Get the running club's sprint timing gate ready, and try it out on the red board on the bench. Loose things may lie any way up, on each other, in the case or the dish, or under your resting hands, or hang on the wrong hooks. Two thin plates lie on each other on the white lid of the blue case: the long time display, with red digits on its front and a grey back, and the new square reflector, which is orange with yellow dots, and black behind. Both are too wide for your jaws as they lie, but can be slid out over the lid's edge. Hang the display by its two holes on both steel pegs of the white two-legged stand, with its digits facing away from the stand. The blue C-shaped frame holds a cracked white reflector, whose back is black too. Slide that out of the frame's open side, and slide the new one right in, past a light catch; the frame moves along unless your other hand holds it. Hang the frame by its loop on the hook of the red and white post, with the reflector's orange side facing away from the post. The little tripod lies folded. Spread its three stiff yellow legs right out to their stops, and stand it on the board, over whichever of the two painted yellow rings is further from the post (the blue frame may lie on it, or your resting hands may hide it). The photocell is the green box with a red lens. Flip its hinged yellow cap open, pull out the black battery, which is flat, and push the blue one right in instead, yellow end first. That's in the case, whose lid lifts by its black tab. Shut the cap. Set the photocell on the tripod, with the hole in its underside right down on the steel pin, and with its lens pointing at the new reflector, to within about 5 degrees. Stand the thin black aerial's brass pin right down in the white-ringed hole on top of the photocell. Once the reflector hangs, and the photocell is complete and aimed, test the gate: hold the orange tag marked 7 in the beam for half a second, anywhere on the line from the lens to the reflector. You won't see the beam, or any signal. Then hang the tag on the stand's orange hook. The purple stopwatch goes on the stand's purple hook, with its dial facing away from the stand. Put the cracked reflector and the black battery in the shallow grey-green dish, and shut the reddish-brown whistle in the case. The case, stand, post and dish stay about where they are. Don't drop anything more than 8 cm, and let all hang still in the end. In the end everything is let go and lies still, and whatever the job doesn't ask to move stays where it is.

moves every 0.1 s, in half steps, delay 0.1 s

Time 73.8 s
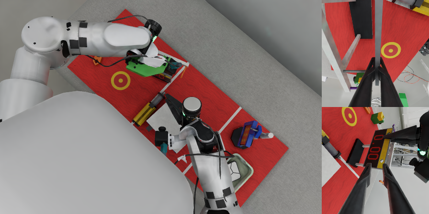C581 R504656281446542573496412547018e533640207 L488665305499600500456500410005e443617301

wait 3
L503500506
L504500510
L507500510
L507500510
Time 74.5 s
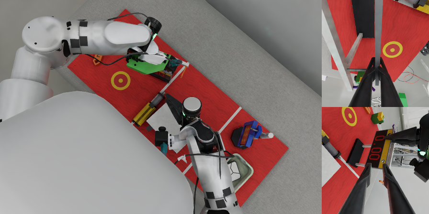C581 R504656281446542573496412547018e533640207 L488665307499600501457500410005e444616301

L508500509e514480503
L508502509e516478501
L507502513
L506504509
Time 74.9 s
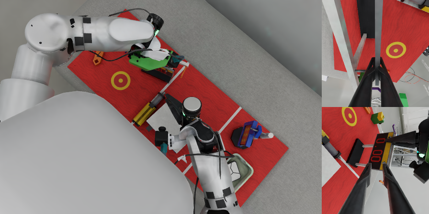C581 R504656281446542573496412547018e533640207 L490665309499600501457500410005e446614301

L504502504
hold
hold
hold
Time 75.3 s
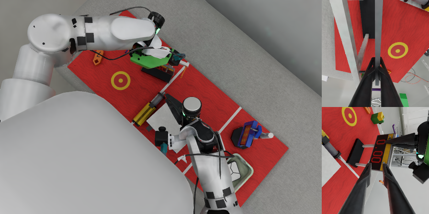C581 R504656281446542573496412547018e533640207 L490665310499600501457500410005e447614301

L500502497501500501516
L500502497501500501516
L500500500500500500511
L500500500
hold
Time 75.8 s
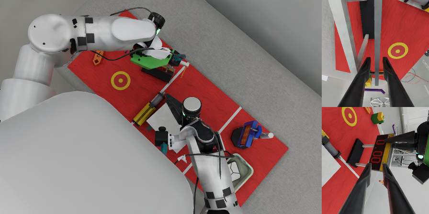C581 R504656281446542573496412547018e533640207 L491665310499600501457501410019e447614301

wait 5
R492506486500504506500 L500484500
R482514473503508509500 L500468500
R465534445508516520500 L499458501
R455548421511522531500 L497458500501500496500
R462566414508528540500 L486474497503500483500
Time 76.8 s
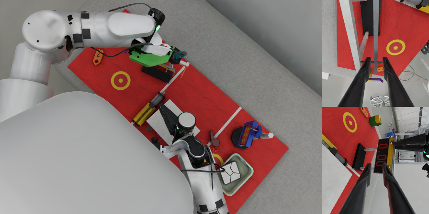C581 R499661273449531580510410542018e529645197 L490659309500600501457500410019e444611301

R475576418510534544500 L472490494504500473500e435480505
R486576443508532542500 L452508488500498458500e400488495
R492572469507528538500 L439516484496496445500
R494548491506520525500 L431524478485490442500
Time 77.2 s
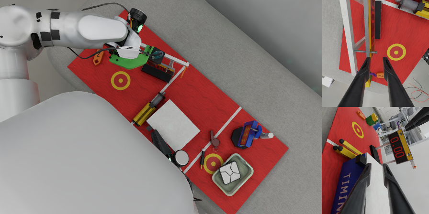C581 R495675259463510592545415527018e518651183 L484658307527596502459513410019e430609301

R494530500501512516500 L431526478479488442500
R497512503500506508500 L429532480475486446500
L432534480473486453500
L455522488485490473500
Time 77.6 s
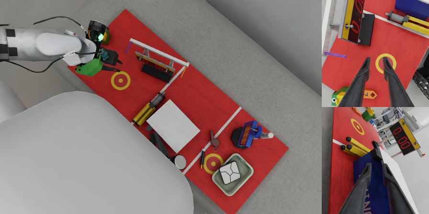C581 R494681259470505595555420522018e513653184 L471663303566574492473514405019e410608293

L451524487485488470500
L444528483478484455500
L452524486485490473500
L460520486490492479500
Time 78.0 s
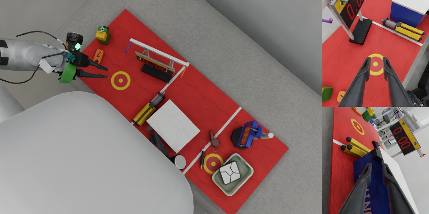C581 R494681259470505595556420522018e513653184 L461668300584553490484507401019e407609291

L455520486487490467500
L462520487489492477500
L477514491494496489500
L490506496497498494500
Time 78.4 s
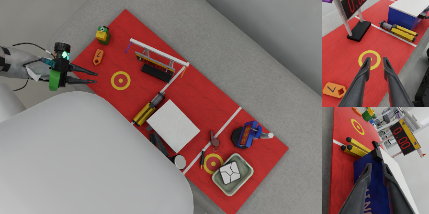C581 R494681259470505595556420522018e513653184 L453671298593536493491503400019e407613291

L497502497
hold
hold
R496500513
R491502525503500500500
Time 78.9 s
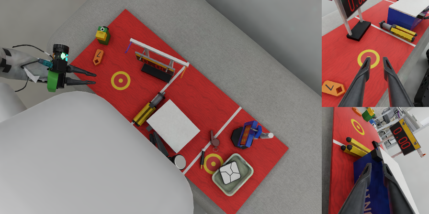C581 R494681260470506595556420522018e512653184 L453672297593535493492502400019e408614291

R491498528
R493496524
R499476516496498504500
R503456509491498511500
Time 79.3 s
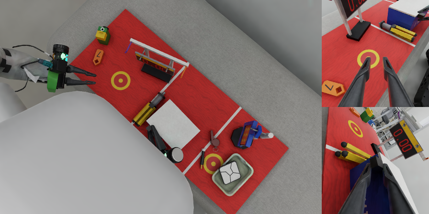C581 R492680264470505595557421522018e511654188 L453672297593535493492502400019e408614291

R511446509491498514500
R514446511490498516500
R521446518490500516500
R525448523489500514500
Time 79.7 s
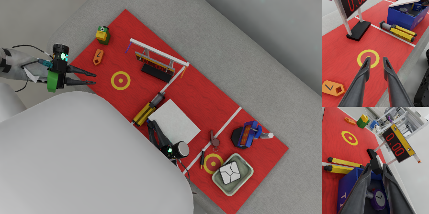C581 R494669267468509594565430529018e515653186 L453672297593535493492502400019e408614291

R531452526489500514500
R535456530490500516500
R538464536490500516500
R539466537491500514500
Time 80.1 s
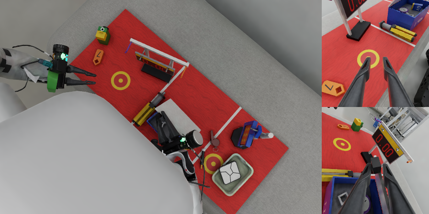C581 R500660273466514593574443536018e519651190 L453672297593535493492502400019e408614291

R541476538490500513500
R542482540489500514500
R535488533493500513500
R528492526494500508500
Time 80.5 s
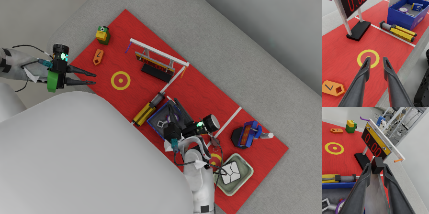C581 R508656280463518591579455541018e522650197 L453672297593535493492502400019e408614291

R521496521496500507500
R518498518497500506500
R510498510e516490510
R504496504e514492503
